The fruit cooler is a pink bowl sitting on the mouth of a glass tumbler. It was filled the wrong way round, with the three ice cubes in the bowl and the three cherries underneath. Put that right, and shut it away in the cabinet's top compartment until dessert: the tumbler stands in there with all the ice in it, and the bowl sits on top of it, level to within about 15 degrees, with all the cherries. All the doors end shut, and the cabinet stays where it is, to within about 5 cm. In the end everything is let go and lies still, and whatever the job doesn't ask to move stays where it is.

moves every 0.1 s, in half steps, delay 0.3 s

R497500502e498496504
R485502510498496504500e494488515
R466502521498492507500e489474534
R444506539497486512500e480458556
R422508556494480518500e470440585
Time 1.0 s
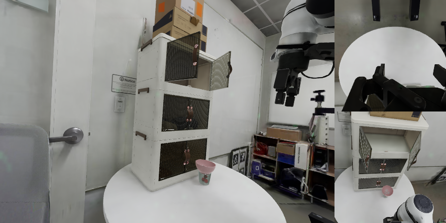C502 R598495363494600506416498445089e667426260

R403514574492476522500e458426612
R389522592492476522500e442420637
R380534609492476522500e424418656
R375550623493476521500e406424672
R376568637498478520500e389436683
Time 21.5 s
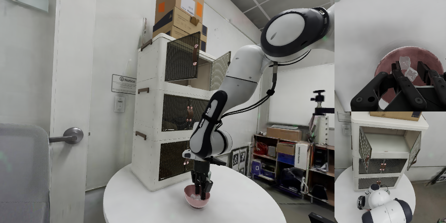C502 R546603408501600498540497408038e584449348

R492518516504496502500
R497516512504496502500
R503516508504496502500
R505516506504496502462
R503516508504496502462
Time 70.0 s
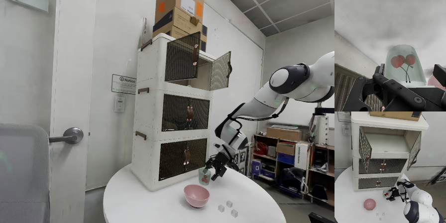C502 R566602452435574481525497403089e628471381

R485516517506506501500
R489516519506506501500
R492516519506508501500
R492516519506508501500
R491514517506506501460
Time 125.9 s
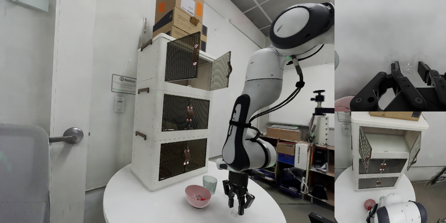C502 R582607394500600499544499410040e596442354

R495512507
R498510501
R502508496
R502508496500504500460
R502506496500504500460
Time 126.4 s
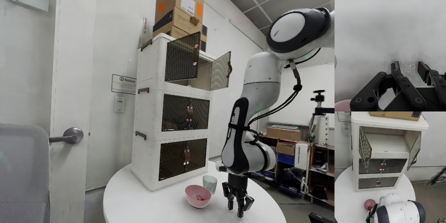C502 R581609394500600499544499410040e595444355

R500506497500504500463
R500504497500504500473
R500504497500504500479
R500504497500504500479
R500504497502504499479
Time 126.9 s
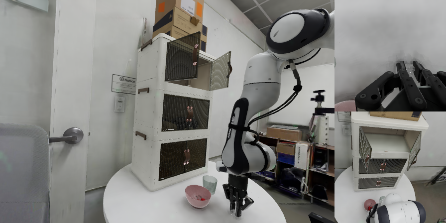C502 R581610394500600499543499410021e596444355

R500504497
R500504497
R500504497
R500504497
R503500495
R507494489
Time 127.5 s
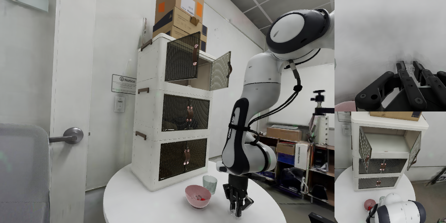C502 R581610394500600500541500409021e596444355

R507476489
R504458489
R505424491
R504394492
R503374490
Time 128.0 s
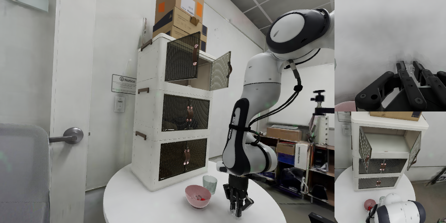C502 R582610393500600500541500409021e595443354

R502368486
R500386487494498502490
R500408490494498502490
R503440490493498501490
R507462489494498499490
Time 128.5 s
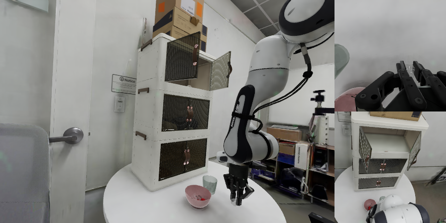C502 R581596395501600503541502409021e597434346

R509476488494498499490
R507482487494498499490
R506482488494498499490
R504480492494498499490
R502480493
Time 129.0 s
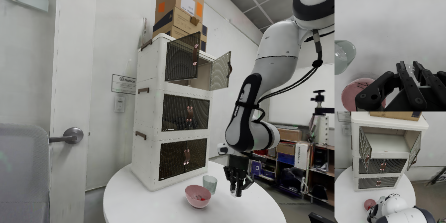C502 R581589395500600502541502409021e600428341

R501482494
R501488494
R500496497
hold
R501504502
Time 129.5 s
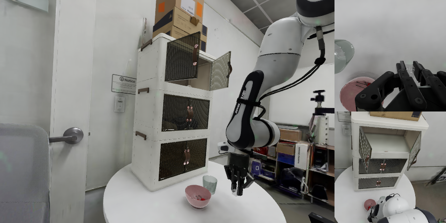C502 R581587394500600500542500409021e602427340

R501506502
R500504503
R500504503
R500504503
R500504503
R500504503
R500504503
R496504518
R495504532500498500490
R483504556500494500490
R474506574500490500490
R466506590500488500490
R462508598499486498490
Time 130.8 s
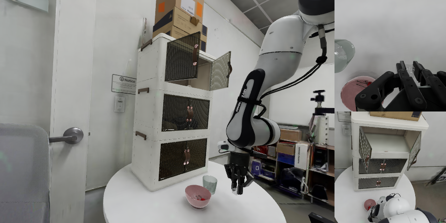C502 R581586395500600500542500409021e602426340

R467510587497486500490
R465512588497486500490
R462514591498484501490
R466514580498486501490
R464514584498484501490
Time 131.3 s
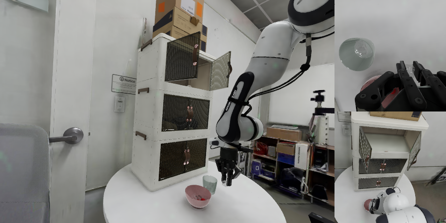C502 R575585408500600501547500412021e600430343

R462516588497484500490
R468514573497486500490
R469520570497488502490
R470524569497490502490
R472534558497490502490
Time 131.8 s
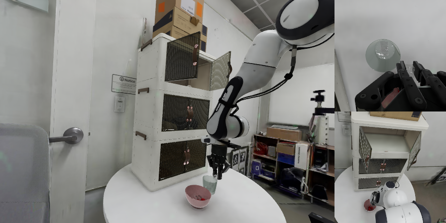C502 R569585422501600501552500415021e597436349

R471540548497492502490
R476548531497494502490
R482550519497494502490
R486542511497496502490
R487536510497496505490
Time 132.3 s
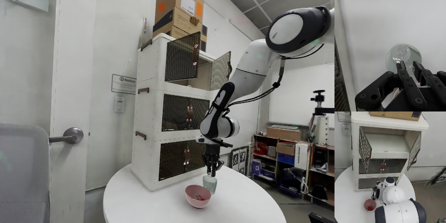C502 R566588432502600501555500417021e595443353

R487530510498496507490
R487526510498496507490
R490522510499496506490
R490522510499496506490
R487516510501496507490
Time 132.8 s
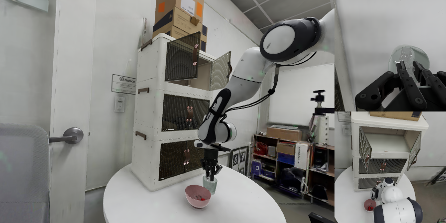C502 R565595432503600500556498417021e593448356

R487514510501496507490
R491510505501498507490
R496510501501498507490
R497508500501498507490
R497508500501498507514
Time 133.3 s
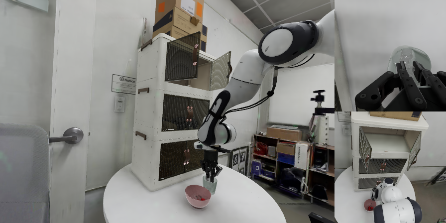C502 R565596432503600499556498417021e592449357

R494508499501496507507
R494508499501496507507
R493508501501496507500
R496506501501498507500
R497504500
hold
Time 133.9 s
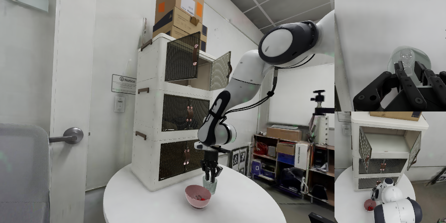C502 R565597432503600499557498418028e593449357

hold
hold
hold
hold
hold
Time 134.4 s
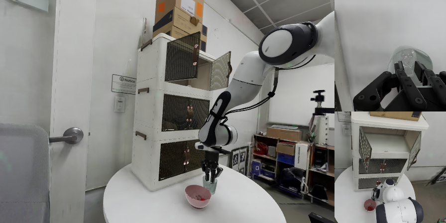C502 R565598432500600500557500418028e594449358

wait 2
R505496496
R510492490
R510480490
R508468491
R508448494
R508434497
R513430495495506504500
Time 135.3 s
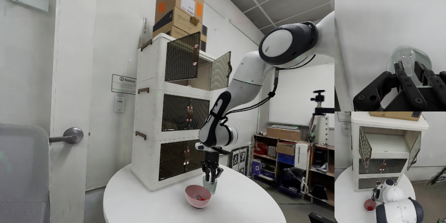C502 R565598431500600500557500418028e594449358

R520432490492510509500
R533446490485518517500
R546458494480524523500
R551472501478526530540
R552482508476526534540
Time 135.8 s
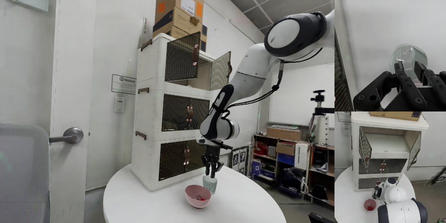C502 R565589433496600501554503416028e598443356

R541492504477524538538
R528500501476520541529
R513508497477514546520
R503518498480512549510
R498528501481510550520
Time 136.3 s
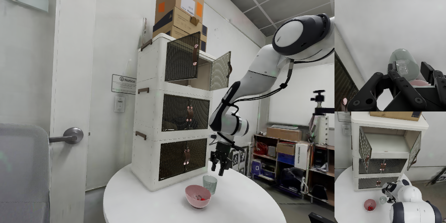C502 R575587435476597493538502407055e611441362

R495534507481508550519
R493534511483508549519
R491530515484506545511
R488524514486506541500
R485516514491502530500
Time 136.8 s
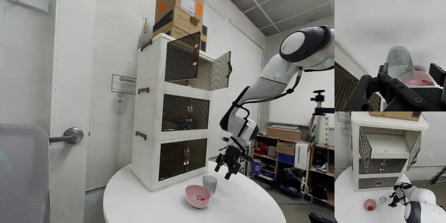C502 R579590434449585486528501404083e626445369

R485512514493502526500
R484510512493502526500
R486508511491502527500
R490508510491502527500
R494508512491502525500
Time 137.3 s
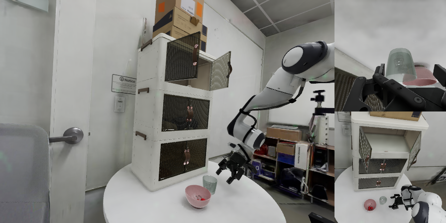C502 R580595434433573484524501403089e635453375

R493504511495500519500
R492500509495500514500
R489496509497498510500
R488494507499498508500
R489492506499498508500
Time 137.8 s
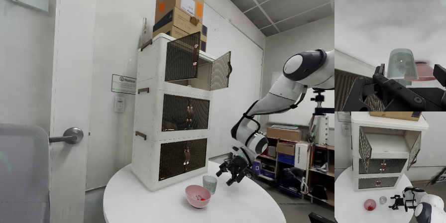C502 R581597435426565483521500402089e640458378

R494496505498498507500
hold
hold
hold
hold
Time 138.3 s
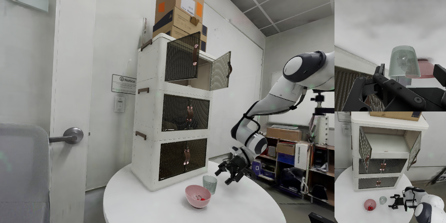C502 R579596436423562483522500402089e640459378

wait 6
R496502495
R492504496
R481512492
R471520489
R462528487
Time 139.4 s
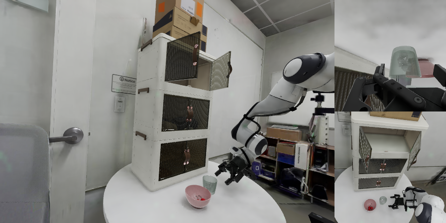C502 R579597436423561482522500402089e641461379

R455534487
R451534493
R449530497503504495500
R452524500503506495500
R453520501503506495500e488514504
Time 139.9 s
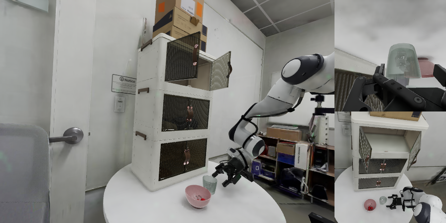C502 R573599433422560480524499403089e639462379

R460516504502506496500e492512503
R468514505502508496500
R481514505500508497500
R491512507499508496500
R496512508499508496500
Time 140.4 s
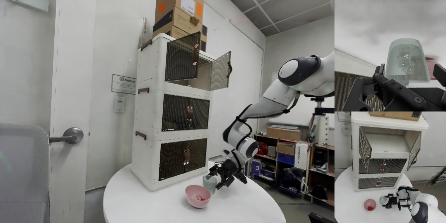C502 R564601431423560480525500403089e636464380

R500510510499508496500
R500510510499508496500
R500510510499508496500
R500510510499508496460
R498508507500506497460
R498506504499506498460
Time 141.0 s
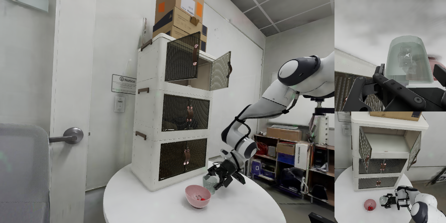C502 R562601430423560480525500403089e636465380

R498504501499504498460
R500504500500502500460
R502504499500500500460
R502504499
R503504498
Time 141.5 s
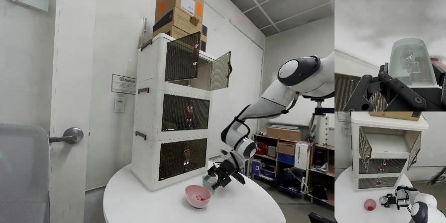C502 R562602431423561482522500402076e636464380

R503504498
R503504498
R503500498
R503496498
R503476495
R507458492
R515426480500504500490
R523394467500508500490
R533362449500516500490
R545344431502522499490
R541372435503516498490
R550374421502520496490
R553374413502526496490e527354388
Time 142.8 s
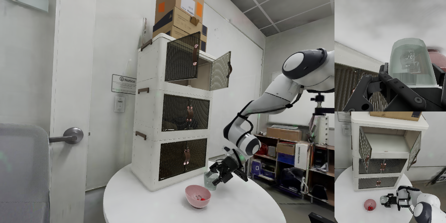C502 R564593430421560487515499401076e638457377

R554372410503528498490e520356376
R558372409505528496490
R552392424505520496490
R542412437506514495490
R527438456505506496490
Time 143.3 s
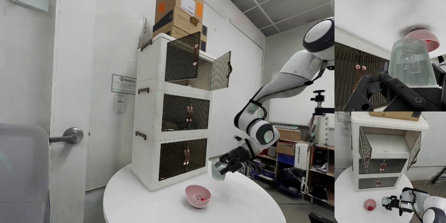C502 R570575421420560502496497400076e643437364

R514454469
R505466481
R503470488
R501472492
R499472493
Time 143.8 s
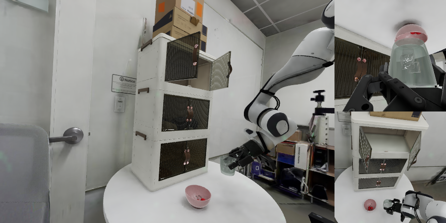C502 R576566413422562509487498401076e643425352

R499472493
R498476494
R499484496
R500492497
hold
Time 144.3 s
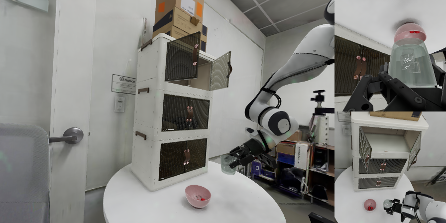C502 R576564412422562509487499401076e643423350

R498504501
R498506501
R498506504
R498506504
R498506504
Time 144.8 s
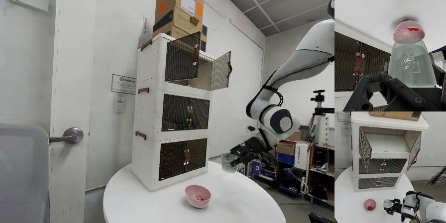C502 R576561411422562509488500401076e642422348

R498506504
R498506504
R498504504
R499502506
R499502506
R499500506
R501500504
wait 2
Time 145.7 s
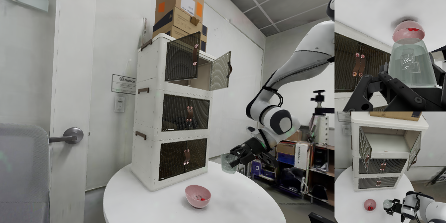C502 R576562411422561509488499401076e642422348

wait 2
R503498500e498498497
R504492505500500497490e493494491
R506482508499500493490e485486481
R508470514498502491490e477478467
R512452519497502487490e468468449
R513434520495504484490e459458431
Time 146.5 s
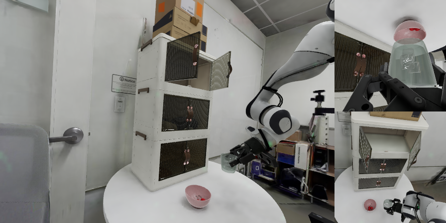C502 R576562412421561510487500401076e642422348

R513412523494504479490e454450412
R510392523496506478490e450446394
R507374522496510478490e454444379
R505358519497514480490e457446366
R502344516498516481490e466452356
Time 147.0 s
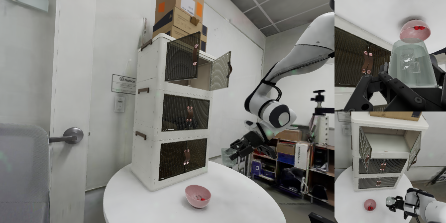C502 R579555418426566511485500401076e639419342

R499330508499518483490e477458348
R497318500502522486490e488464339
R497310492501524489490e500474335
R495304481504528492490e512482333
R497302470505530496490e525492333
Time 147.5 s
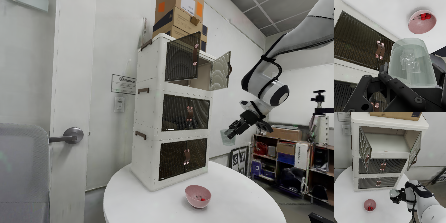C502 R579530425435574516478502403076e633411323

R498304458504530502490e537502336
R499308447504530505490e549512342
R504316441503530508490e558520350
R508326435504530512490e567528361
R511338430502530516490e573534372
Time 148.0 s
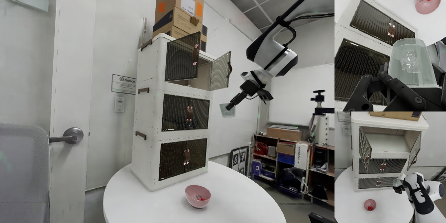C502 R577495426440575529463507407076e635408298

R516352429502528519490e575540385
R517368431500526520490e575542401
R518386435499522518490e573542415
R517404441498518517490e568540431
R515424448500516516490e561536445
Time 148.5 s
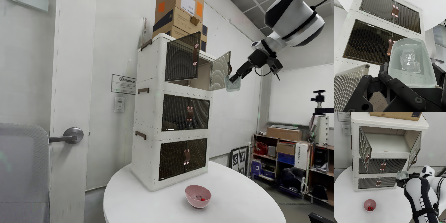C502 R578462418441568542447507415076e644412277

R512444457498512514490e551532458
R510466467497510510490e538524470
R506484478497506505490e526516482
R503494485
R500498490
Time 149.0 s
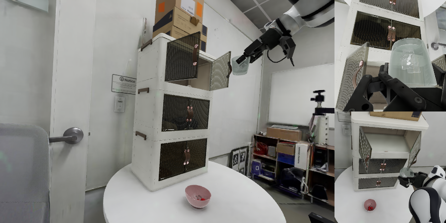C502 R581445410438562549439502421076e653418267

R498498491
R498498491
R498498491
R499496493
R501496494
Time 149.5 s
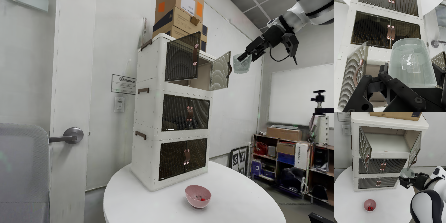C502 R582444409438562549438500421076e655419265

R502498496
hold
hold
hold
hold
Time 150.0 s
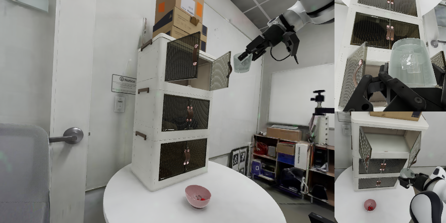C502 R581444408438562549437499422076e656419265

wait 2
R490500510502504499490
R479502519
R457504539502510499490
R438508556502516499490
R439508558502516499490
R431508567500516500490
R429504575500518500490
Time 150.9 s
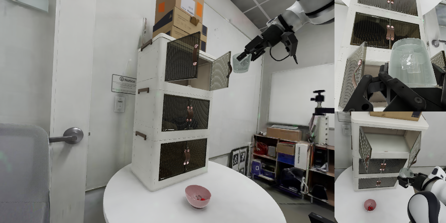C502 R579444409439562550436499423076e656419266

R424502585501520502490
R443500573502516499490
R439502575502516499490
R440502580502518499490
R431502584502520499490
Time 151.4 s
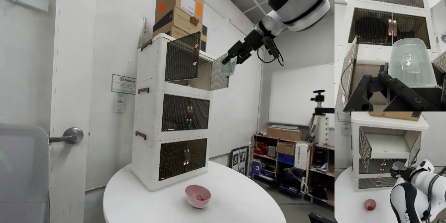C502 R567446417444562556429499430076e649414274

R443502573500516500490
R439504575500516500490
R439504581501518502490
R431502587501520502490
R441502574501514502490
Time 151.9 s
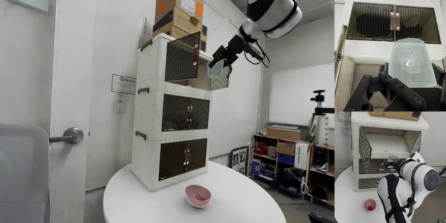C502 R556448425450562560423500436076e639410283

R439502578500512503490
R438502584501514504490
R433500590501514504490
R430500598501512504490
R429500604499508506490
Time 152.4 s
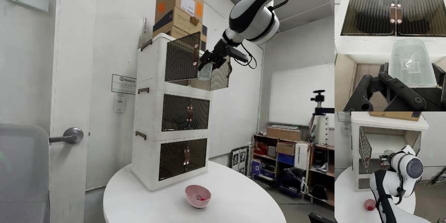C502 R545449435457563565417501444076e631409294

R436496600501506507490
R441494607499504508490
R444494610499502508490
R454492594498502507490
R460496598495500507490
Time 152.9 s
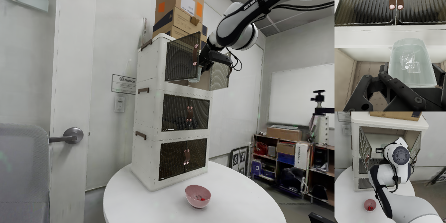C502 R534451447462562568414503449076e626409310

R462498598495500504490
R464504597495500504490
R464514594495500504490
R471528583495502504490
R477540574
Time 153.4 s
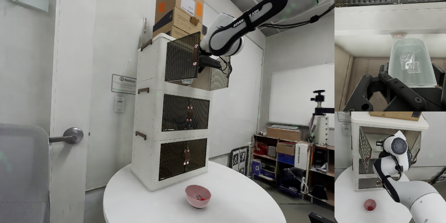C502 R527451461461561569414502450076e625413328

R483546559
R487544545
R491534535
R495526529
R497518525
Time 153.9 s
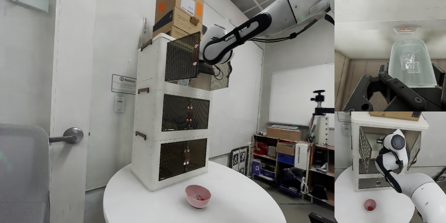C502 R522457472461562568414501450076e623419340

R497516522
R497514522
R498516520
R499516518
R501514517
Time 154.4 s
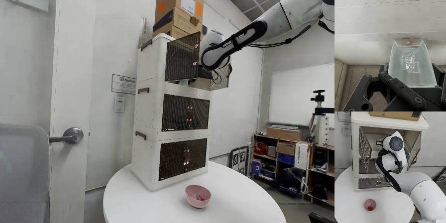C502 R521463473462563568413501450076e622421344

R502510516
R502508516
R504506515
R503504513
R503504513501500504514
